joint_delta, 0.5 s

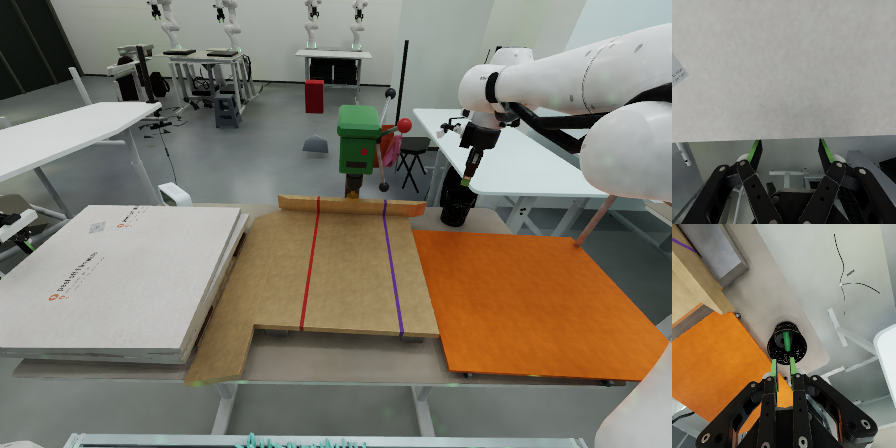R joints 5 28 -8 -79 5 104 -63, 691 -410 156, -1 3 -100, 89 -46 -2, 23. L joints -32 11 75 -127 -19 125 149, 397 740 62, 0 -10 -99, -100 4 0, 82. Camera -72 8 576, 79 -3 -62, -1 -100 3

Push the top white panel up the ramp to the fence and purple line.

R441500512578662318636508 L430358522448665536351500
